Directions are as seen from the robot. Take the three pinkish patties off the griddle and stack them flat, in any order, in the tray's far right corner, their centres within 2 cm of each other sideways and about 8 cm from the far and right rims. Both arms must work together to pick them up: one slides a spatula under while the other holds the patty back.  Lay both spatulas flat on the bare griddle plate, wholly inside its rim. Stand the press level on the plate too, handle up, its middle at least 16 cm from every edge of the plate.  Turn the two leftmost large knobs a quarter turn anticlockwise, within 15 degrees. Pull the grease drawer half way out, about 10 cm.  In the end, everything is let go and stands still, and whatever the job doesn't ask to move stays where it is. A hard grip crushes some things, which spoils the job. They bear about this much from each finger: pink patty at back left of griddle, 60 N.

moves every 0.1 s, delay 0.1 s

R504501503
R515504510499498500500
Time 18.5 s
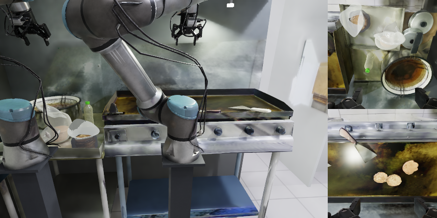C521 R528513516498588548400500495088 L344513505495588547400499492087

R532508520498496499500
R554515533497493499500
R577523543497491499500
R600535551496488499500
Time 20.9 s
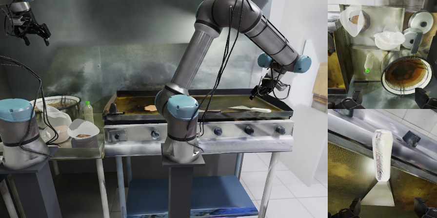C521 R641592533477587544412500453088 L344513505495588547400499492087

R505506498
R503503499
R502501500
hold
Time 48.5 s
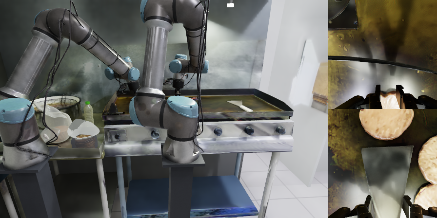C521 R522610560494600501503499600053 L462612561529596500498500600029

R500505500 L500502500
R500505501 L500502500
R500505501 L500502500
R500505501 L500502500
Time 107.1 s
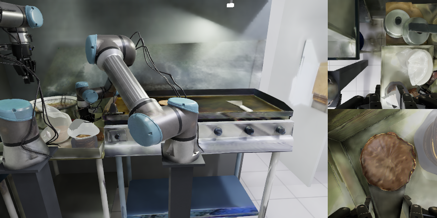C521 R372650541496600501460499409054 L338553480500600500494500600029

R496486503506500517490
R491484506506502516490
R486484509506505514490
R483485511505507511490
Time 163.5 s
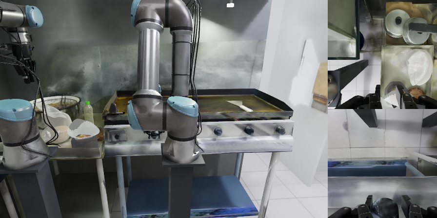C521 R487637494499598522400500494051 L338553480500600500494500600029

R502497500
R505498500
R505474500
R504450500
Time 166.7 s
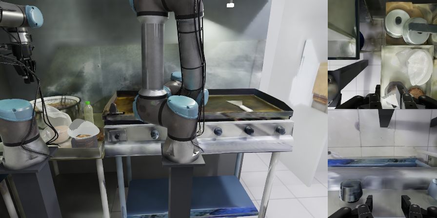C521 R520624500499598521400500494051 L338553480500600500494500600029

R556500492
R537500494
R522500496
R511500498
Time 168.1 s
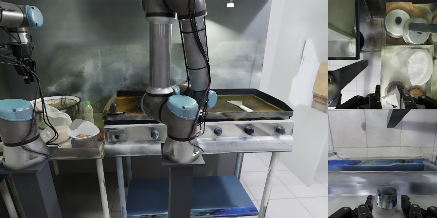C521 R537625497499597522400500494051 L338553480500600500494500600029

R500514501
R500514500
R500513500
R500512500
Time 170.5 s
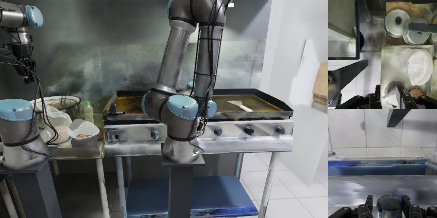C521 R537635497499597522400500494051 L338553480500600500494500600029

R502500501
R502500501
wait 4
R502501501
R501502501
R501503501
R502504501
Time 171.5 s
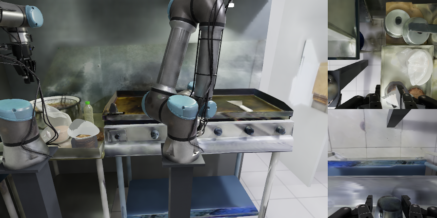C521 R537636497498598522400500494051 L338553480500600500494500600029

R502505501
R502506501
R502507501
R502507500
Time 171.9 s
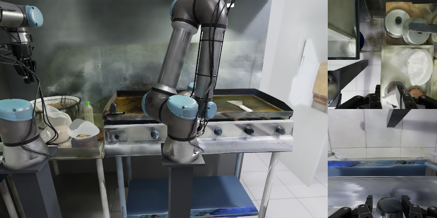C521 R537637497498598522400500494051 L338553480500600500494500600029

R502507500
R502507500
R502507500
R502507500
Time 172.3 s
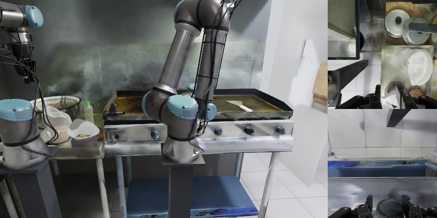C521 R537639497498597522400500494051 L338553480500600500494500600029

R502505500
R502505501
R502504501
R502504501
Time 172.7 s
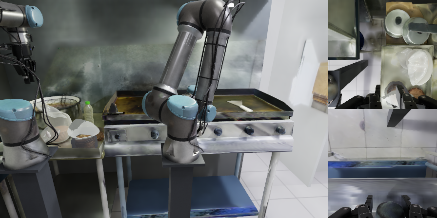C521 R537640497498597522400500494051 L338553480500600500494500600029

R502503501
R502502501
R500501501
R499500501
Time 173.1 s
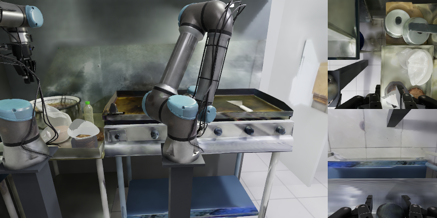C521 R537641497498598522400500494051 L338553480500600500494500600029

R498500501
R497500500
R496500500
R496500499
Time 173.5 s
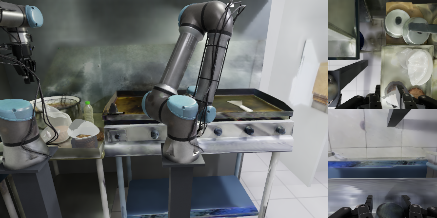C521 R537641498499597522400500494051 L338553480500600500494500600029

R495500499
R495500499
R495500499
R495500499
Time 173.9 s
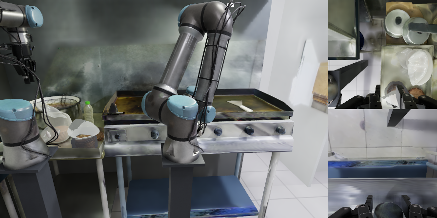C521 R536641498499597522400500494051 L338553480500600500494500600029

R495500499
R495500499
R496501499
R497501499
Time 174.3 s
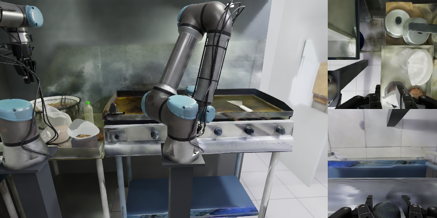C521 R536641498499597522400500494051 L338553480500600500494500600029

R498501499
R498500499
R498500499
R498500499
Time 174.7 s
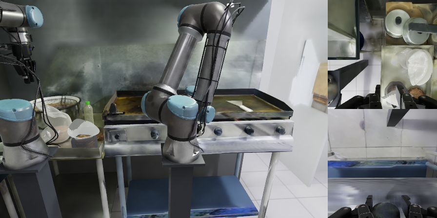C521 R535641498499597522400501494051 L338553480500600500494500600029

R498500499
R498500499
R498500499
R498499499
R498498499
R499496499
R499495499
R499494499
R499494500
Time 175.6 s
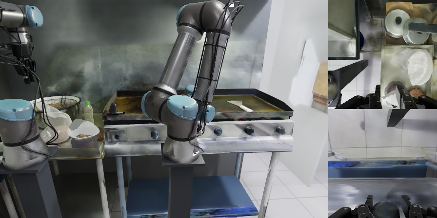C521 R535640497499597522400501494051 L338553480500600500494500600029

R499494500
R499494500
R499493500
R499493500
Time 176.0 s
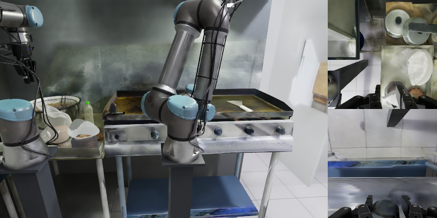C521 R536639497499597522400501494051 L338553480500600500494500600029

R499493500
R499495500
R499497500
R501498500
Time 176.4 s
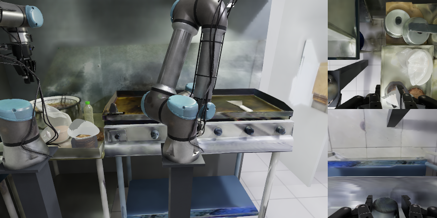C521 R536637497499597522400501494051 L338553480500600500494500600029

R504498500
R504486500
R504474500
R503462501
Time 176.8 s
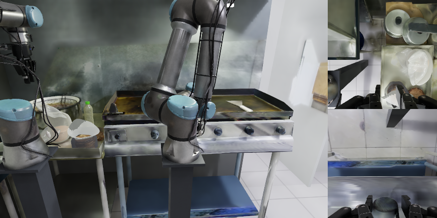C521 R536636497499598522400500494051 L338553480500600500494500600029

R502455501
R501463501
R501474500
R501484500
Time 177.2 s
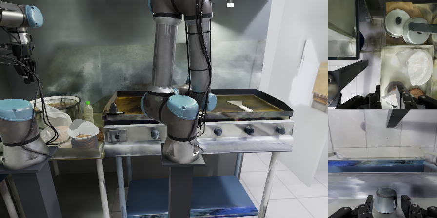C521 R536627497499598522400500494051 L338553480500600500494500600029

R501492500
R501496501
R501498501
hold
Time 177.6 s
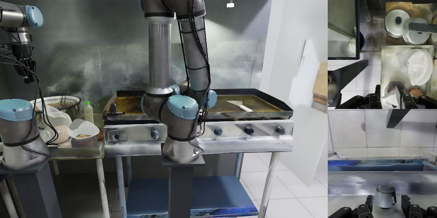C521 R536624497499598522400500494051 L338553480500600500494500600029

hold
hold
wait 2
R500480500
R500460500
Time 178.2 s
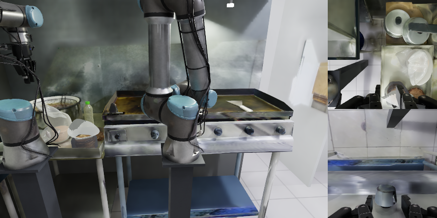C521 R537624498499597522400500494051 L338553480500600500494500600029

R518449504500500500537
R536443508500500500537
R552444512500500500537
R563445514500500500537
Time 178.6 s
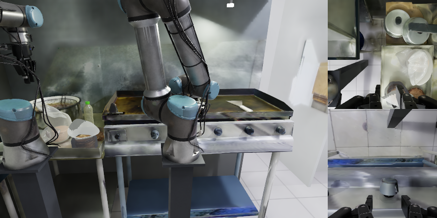C521 R540614499499597522400500494056 L338553480500600500494500600029

R569446516500500500527
R572446516500500500513
R556459512
R556459512
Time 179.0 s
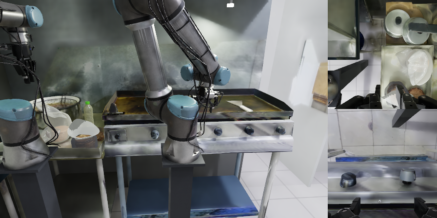C521 R558599503499597522400500494087 L338553480500600500494500600029

R558459513
R564455515
R569452516
R572450517
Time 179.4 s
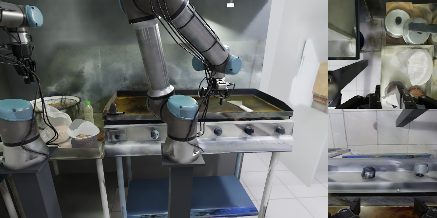C521 R573589506499597522400500494087 L338553480500600500494500600029

R573449517
R556461513
R538473509
R522485505
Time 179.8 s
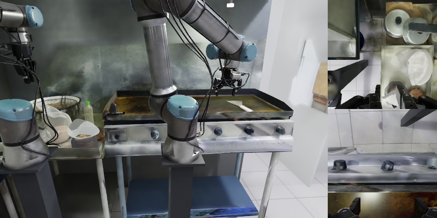C521 R587580510499597522400501494087 L338553480500600500494500600029

R510493502
R505497501
hold
hold
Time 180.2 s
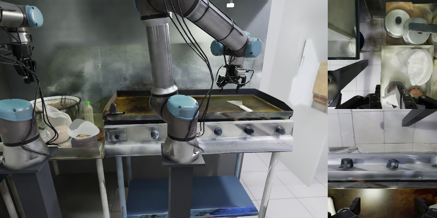C521 R591577511499597522400500494087 L338553480500600500494500600029

R498501499
R498501499
R498501499
R498501499
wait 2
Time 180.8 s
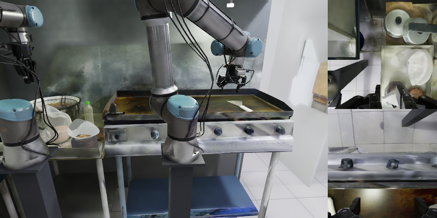C521 R591577511499597522400500494087 L338553480500600500494500600029

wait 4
L502500503500498500500
L504500507500496500500
L508501512500493499500
L512501518499490499500
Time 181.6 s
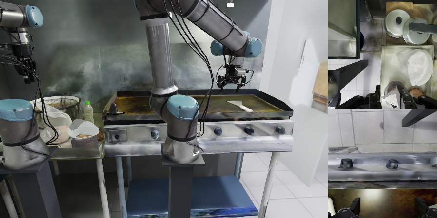C521 R591577511499597522400500494087 L339553480500600500492500600029

L516501523499487499500
L520502528499484499500
L524503532498481499500
L529505536498478499500
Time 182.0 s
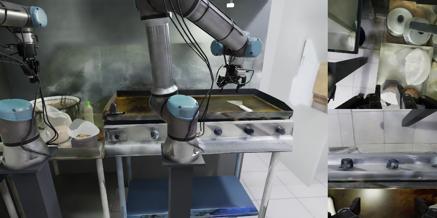C521 R591577511499597522400500494087 L342553485501600499483501598029

L533506540498476499500
L538508542497473499500
L542509545497472500500
L546511546497470500500
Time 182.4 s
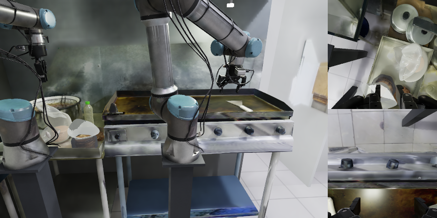C521 R591577511499597522400500494087 L351555495502600497461504592029

L550514547497469500500
L554516547496467500500
L557519546496466501500
L561521545496466501500
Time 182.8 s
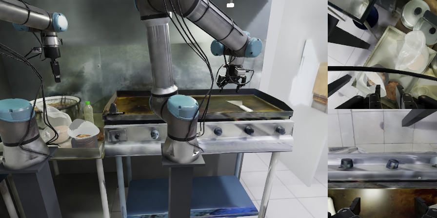C521 R591577511499597522400500494087 L361558505503600495441506581029

L563523543495465502500
L566525541495465502500
L568527539495465502500
L569529536495466503500
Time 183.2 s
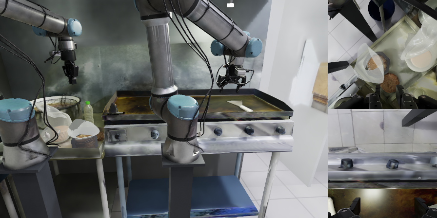C521 R591577511499597522400500494087 L376563516503600492420508560029

L570531533495466503500
L569532529495467503500
L568533526496468504500
L566533522496469504500
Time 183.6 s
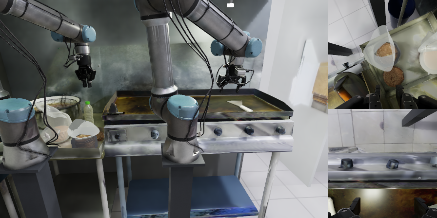C521 R591577511499597522400500494087 L392570524504599489407507535029

L564533519496471504500
L561533516496473504500
L557531513496475504500
L553530510497477504500
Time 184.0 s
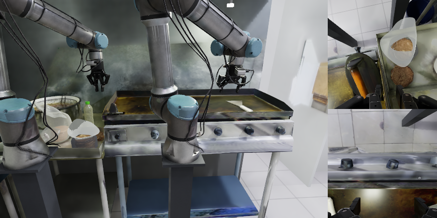C521 R591577511499597522400500494087 L407578528503599486401505511029

L547527508497479504500
L541524506498482503500
L535521504498485503500
L528517503498488502500
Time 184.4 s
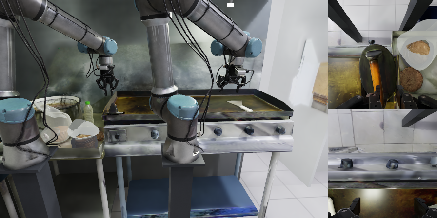C521 R591577511499597522400500494087 L420586531503599484400501491029

L520512502499491501500
L513508501499494501500
L508504501500497500500
L505502501
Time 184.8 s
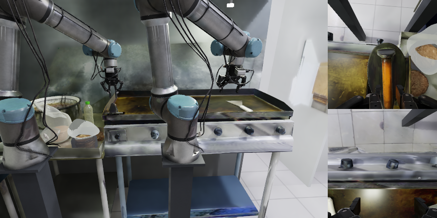C521 R591577511499597522400500494087 L424588531503599483401500484029

L503501501
hold
hold
hold
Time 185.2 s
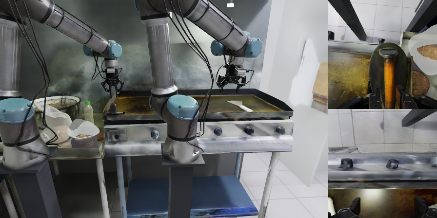C521 R591577511499597522400500494087 L425589531503599483401500484029

hold
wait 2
L499506498500499500520
L498511497500498500520
L497517496499498500520
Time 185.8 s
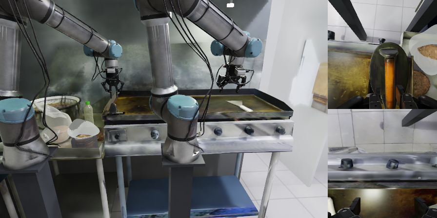C521 R591577511499597522400500494087 L425589531503599484401500484029

L496522495499497501520
L495524495499497501513
L495521496500497501500
L496522497
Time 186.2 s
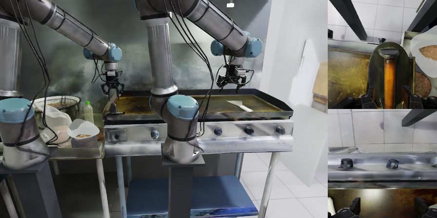C521 R591577511499597522400500494087 L424594530503599483402500481049

L497521498
L498522498
L498521499
L499520499
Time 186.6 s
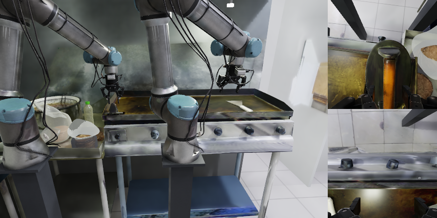C521 R591577511499597522400500494087 L424599530503599484402500480049

L499518499
L499514499
L499510499
L499506499
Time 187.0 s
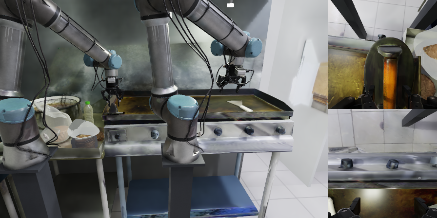C521 R591577511499597522400500494087 L424603530503599484402500480049

L499503499
L499502499
L499501500500500500460
L499501500500500500460
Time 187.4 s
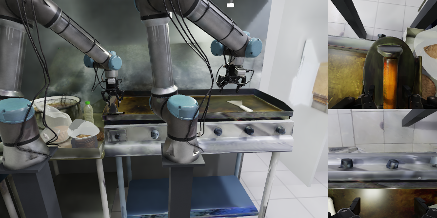C521 R591577511499597522400500494087 L424603530503599484402500480049

L499500500500500500460
hold
L500500500500500500460
L500499500500500500473
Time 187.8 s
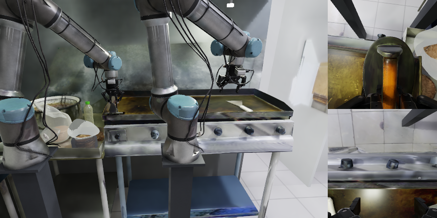C521 R591577511499597522400500494087 L424604530503599484402500480023

L500499500500500500477
L500499500500500500477
L500499500500500500477
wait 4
L504485503
L508470505
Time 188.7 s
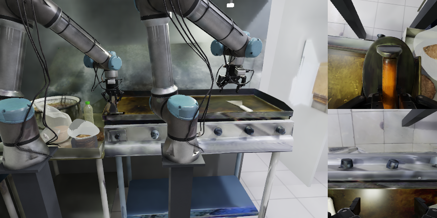C521 R591577511499597522400500494087 L423604529503599483402499480023

L509470506
L508476504
L505485503
L503492501
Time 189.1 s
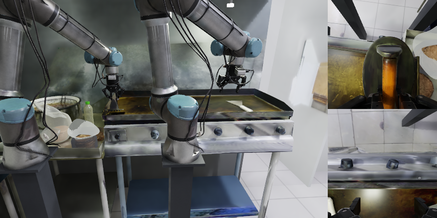C521 R591577511499597522400500494087 L425598530503599483402499480023

L502496501
L502497501
L501498501
hold
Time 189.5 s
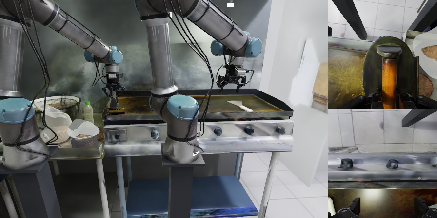C521 R591577511499597522400500494087 L425596531503599483402499480023

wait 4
L508502511502500500490
L531505538507501502490
L562510573514501504490
L594516604521501506490
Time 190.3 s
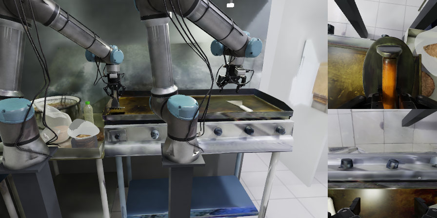C521 R591577511499597522400500494087 L429596536502599487402500480023

L583514590519500505490
L597518597522500505490
L597520589522499504490
L577516568517499503490
